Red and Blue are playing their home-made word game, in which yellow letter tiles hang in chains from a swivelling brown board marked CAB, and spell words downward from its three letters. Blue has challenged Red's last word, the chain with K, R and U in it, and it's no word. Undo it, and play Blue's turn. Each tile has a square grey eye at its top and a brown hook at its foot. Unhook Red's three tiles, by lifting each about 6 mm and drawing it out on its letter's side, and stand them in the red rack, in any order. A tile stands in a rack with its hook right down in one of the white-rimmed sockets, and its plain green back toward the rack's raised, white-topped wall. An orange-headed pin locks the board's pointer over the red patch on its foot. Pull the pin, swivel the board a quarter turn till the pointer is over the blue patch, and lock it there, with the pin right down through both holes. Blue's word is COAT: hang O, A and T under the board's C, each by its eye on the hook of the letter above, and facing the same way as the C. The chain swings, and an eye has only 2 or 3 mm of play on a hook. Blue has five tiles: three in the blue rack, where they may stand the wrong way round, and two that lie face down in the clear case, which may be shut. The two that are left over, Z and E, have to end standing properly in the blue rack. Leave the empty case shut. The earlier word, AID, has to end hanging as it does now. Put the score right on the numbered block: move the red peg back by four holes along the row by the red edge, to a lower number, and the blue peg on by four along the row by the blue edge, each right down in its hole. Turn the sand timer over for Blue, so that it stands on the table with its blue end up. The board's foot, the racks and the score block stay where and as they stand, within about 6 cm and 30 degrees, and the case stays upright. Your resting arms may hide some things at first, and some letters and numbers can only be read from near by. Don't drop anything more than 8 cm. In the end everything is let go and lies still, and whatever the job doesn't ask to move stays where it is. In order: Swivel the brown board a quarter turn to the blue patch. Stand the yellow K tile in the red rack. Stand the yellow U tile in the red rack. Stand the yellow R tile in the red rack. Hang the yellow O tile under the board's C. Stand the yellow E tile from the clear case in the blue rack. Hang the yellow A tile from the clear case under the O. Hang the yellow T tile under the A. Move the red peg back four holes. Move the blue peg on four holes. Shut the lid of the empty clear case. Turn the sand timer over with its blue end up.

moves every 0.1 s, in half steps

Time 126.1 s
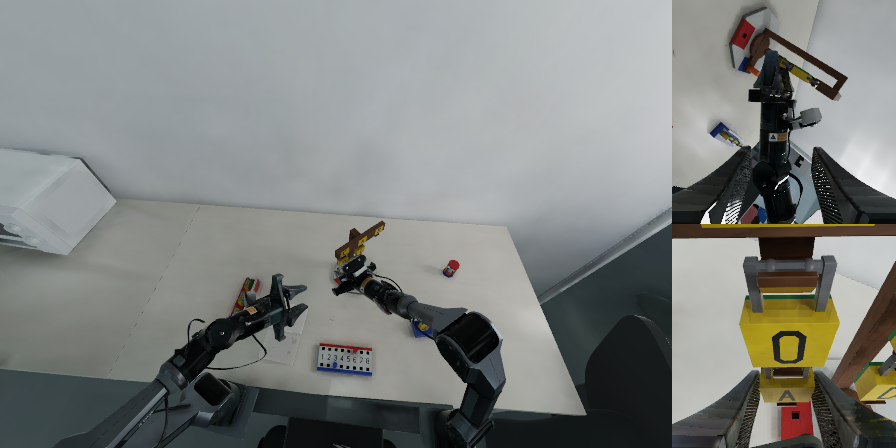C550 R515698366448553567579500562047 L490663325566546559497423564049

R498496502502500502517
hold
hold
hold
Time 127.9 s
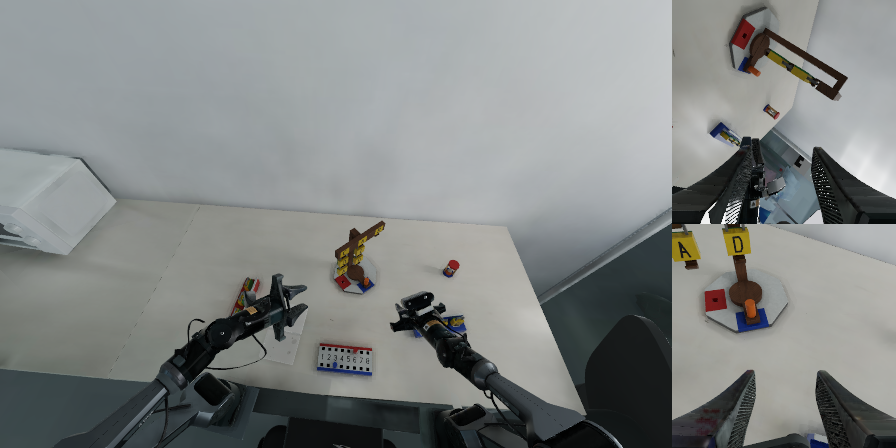C550 R567696335479564574594492533047 L490663325566546559497423564049

R631564436494542503500
R597564445497534508500
R568562454497526512500
R534546475499516510500
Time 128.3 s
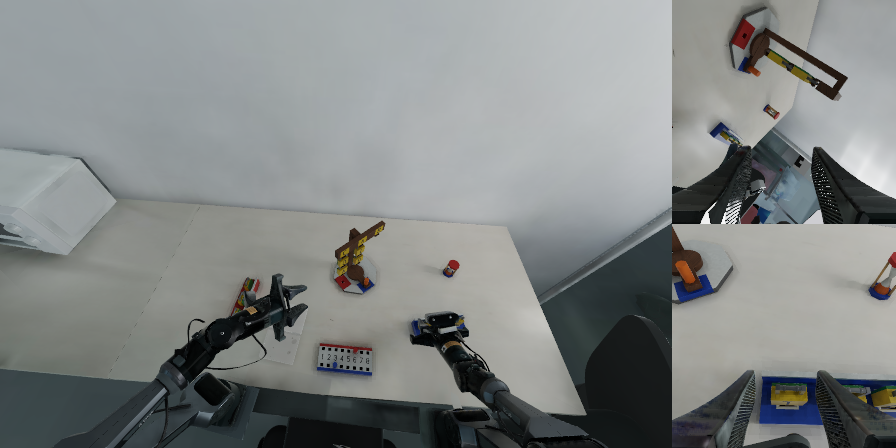C550 R584705326492565576599496514047 L490663325566546559497423564049

R513534491499508506500
R506520497
R506514495
R503512492
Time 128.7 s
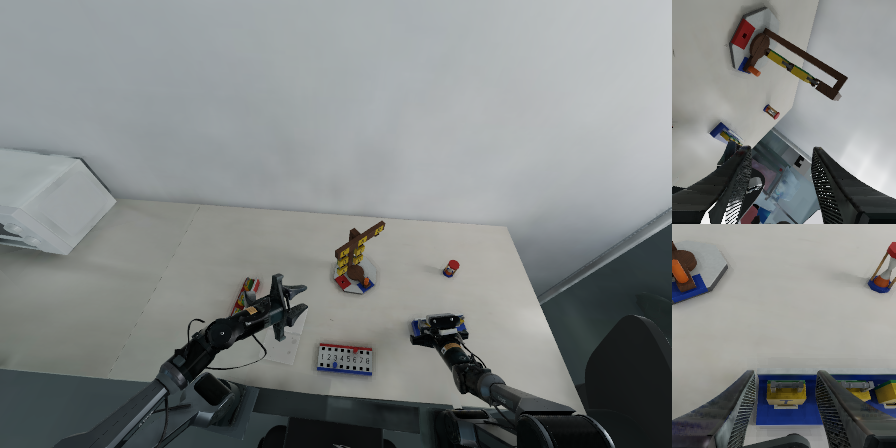C550 R584707327492563577599497512047 L490663325566546559497423564049

R503512490
R503510490
R503510488
R501508490
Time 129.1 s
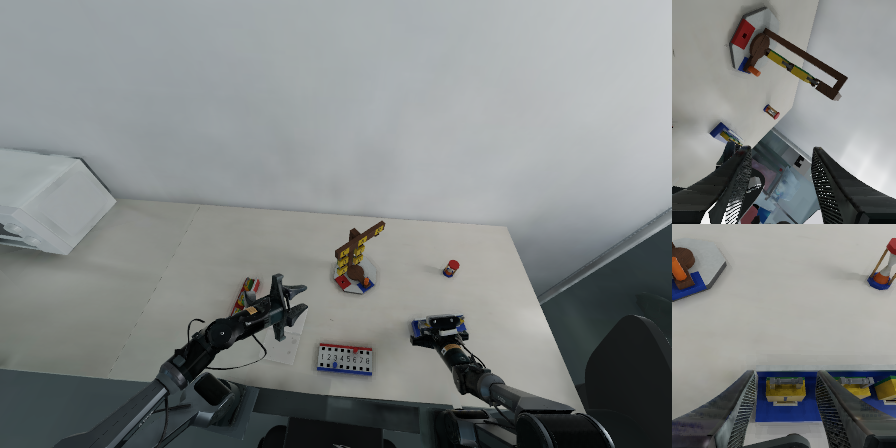C550 R585708326492564576599498512047 L490663325566546559497423564049

R501506494
R502504496
R500502498
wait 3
R500510504498498502500
R499518508496498502500
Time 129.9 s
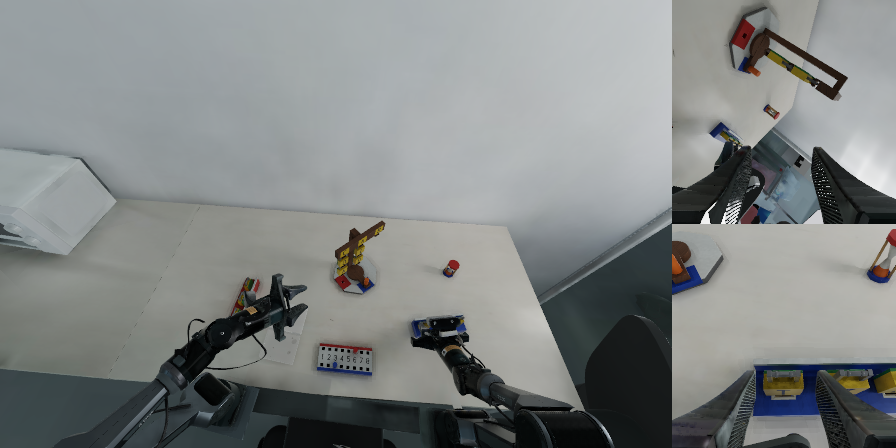C550 R585710325493566575599498512047 L490663325566546559497423564049

R497520510
R495514513
R497512514
R499512512
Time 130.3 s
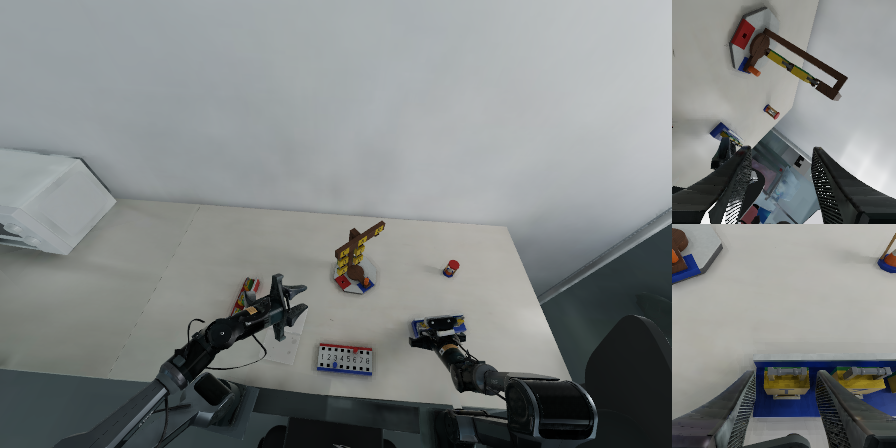C550 R584714326491567574599499513047 L490663325566546559497423564049

R501514510
R503514508
R503514506
R501514506
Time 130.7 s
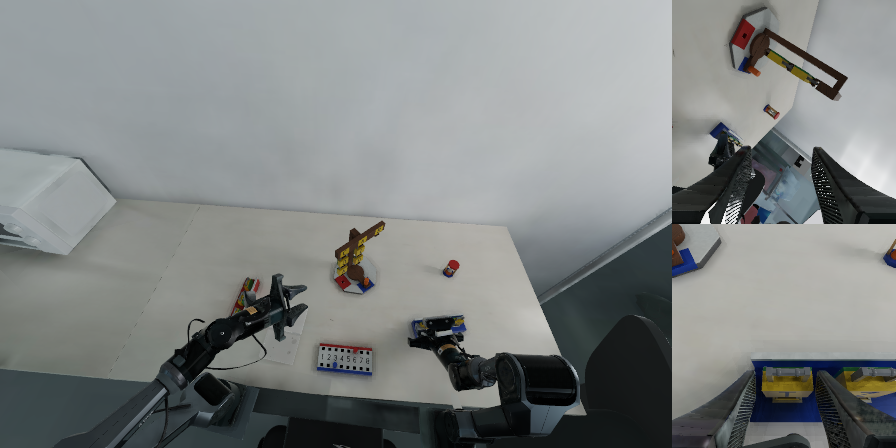C550 R584717327491567574599499513047 L490663325566546559497423564049

R503508506
R502502504
hold
hold
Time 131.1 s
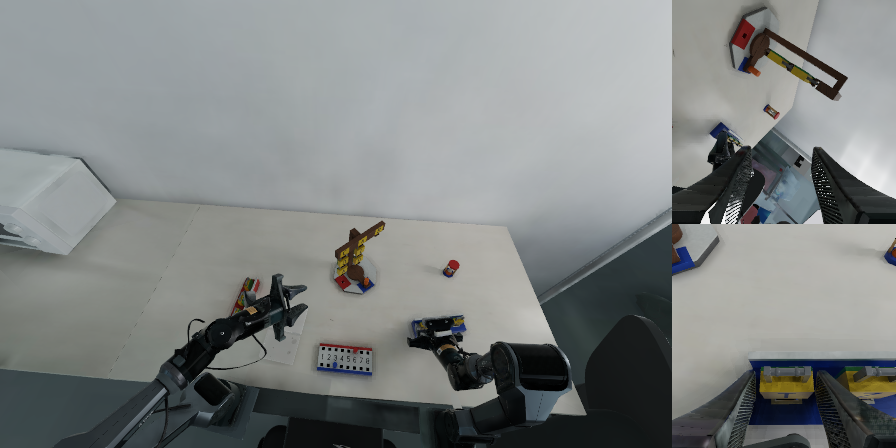C550 R584718328491566574599499513047 L490663325566546559497423564049

hold
hold
R500498502502500500478
R500498502500500500478
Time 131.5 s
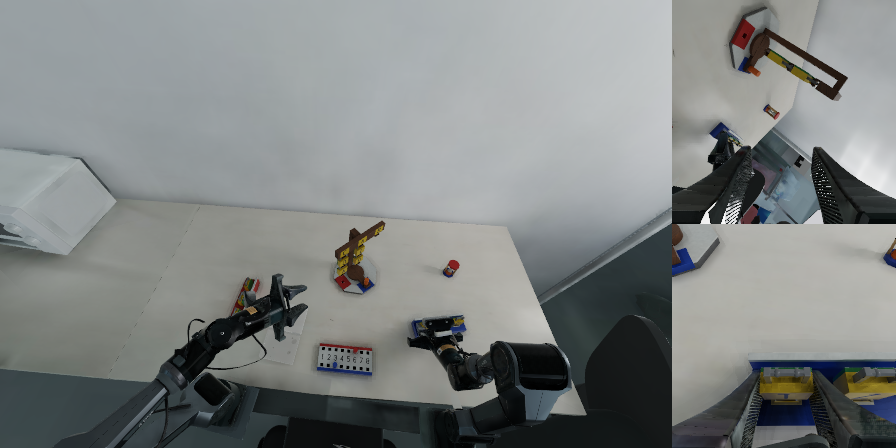C550 R584718328491566575599499513035 L490663325566546559497423564049

R500500500500500500488
R500500500500500500492
R500500500500500500492
R500500500500500500492
R500490500
R498480498
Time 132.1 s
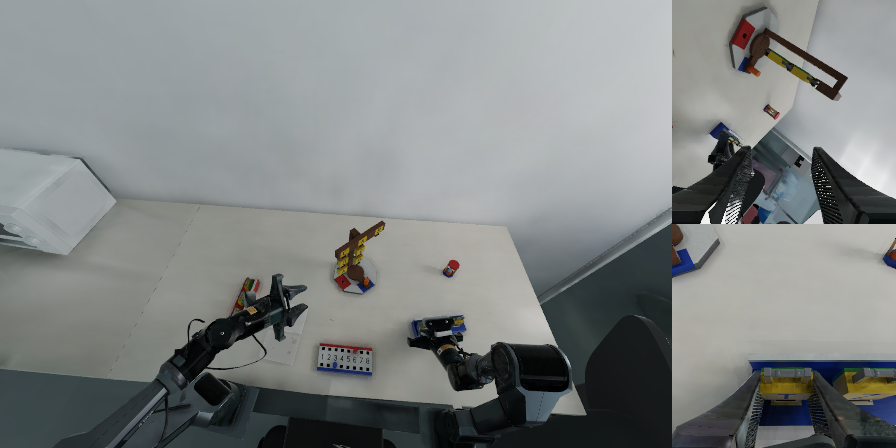C550 R585717328491566575599499513033 L490663325566546559497423564049

R498472498
R498470498
R494460503498498502490
R489450507498496504490
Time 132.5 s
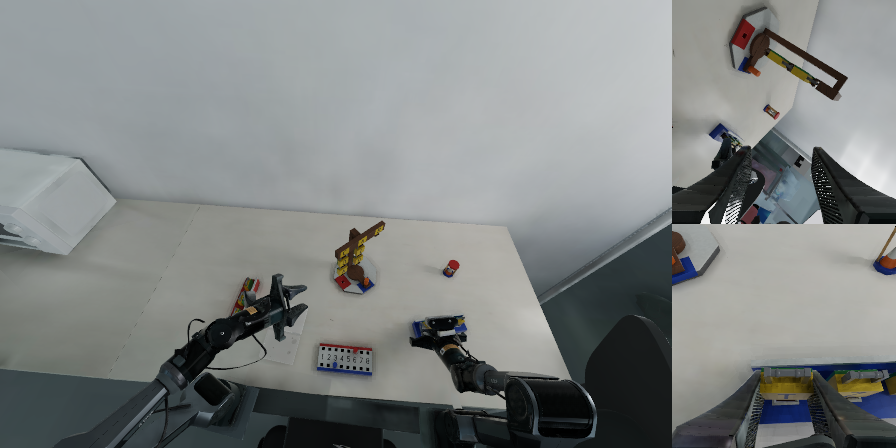C550 R585712327492566574599499512033 L490663325566546559497423564049

R458442520498484504490
R429440533496474502490
R392464548498462498490
R369488558500456496490
